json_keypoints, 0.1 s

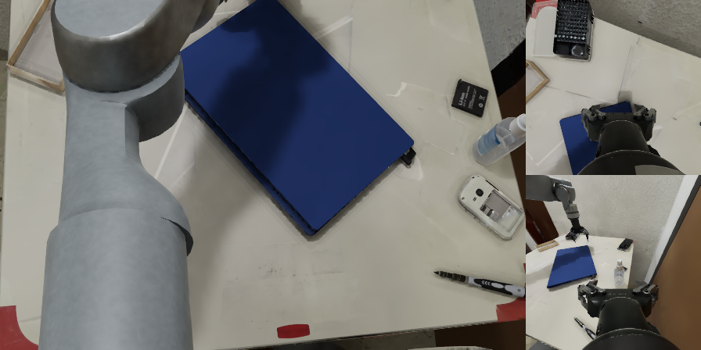R 301 -329 158, 78 25 -58, 29 -96 -2, 102. L 660 52 47, 8 3 -100, 40 -92 0, 94. Camera 99 195 858, 30 -16 -94, -7 -99 15
{"right": {"points": [207.3, -359.2, 227.7, 283.0, -271.0, 159.8, 318.4, -387.5, 157.1]}, "left": {"points": [651.0, 48.0, 166.3, 683.3, -0.3, 46.9, 637.5, 103.9, 46.6]}}

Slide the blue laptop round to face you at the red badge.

{"left": {"points": [649.6, 48.4, 154.2, 680.9, 1.0, 34.5, 635.6, 103.7, 34.6]}}
